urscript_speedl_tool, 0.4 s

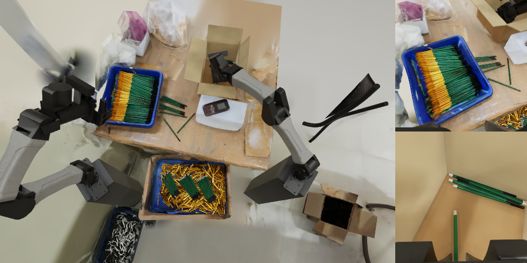R 111 984 690, -12 73 68, 98 -4 21, 20. L -360 735 367, 39 66 64, 86 0 -52, 73. Camera 1000, 1 93 36, 100 -1 0

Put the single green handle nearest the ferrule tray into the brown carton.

speedl(in_tool([0.031, 0.000, -0.047, 0.05, 0.05, 0.01]), a=5) # right
rq_move(186) # right
speedl(in_tool([0.000, 0.000, 0.000, 0.00, 0.00, 0.00]), a=5) # left
rq_move(1) # left
